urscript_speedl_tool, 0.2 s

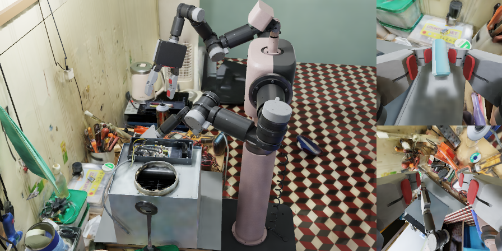R -144 995 1718, -28 92 -29, 84 38 39, 106. L -312 1227 1417, -70 71 -12, -17 1 99, 36. Camera 1344, 0 56 83, 100 0 0

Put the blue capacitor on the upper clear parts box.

speedl(in_tool([0.000, 0.000, 0.000, 0.00, 0.00, 0.00]), a=5) # right
rq_move(0) # right
speedl(in_tool([0.128, 0.015, 0.078, 0.02, 0.51, 0.09]), a=5) # left
rq_move(170) # left
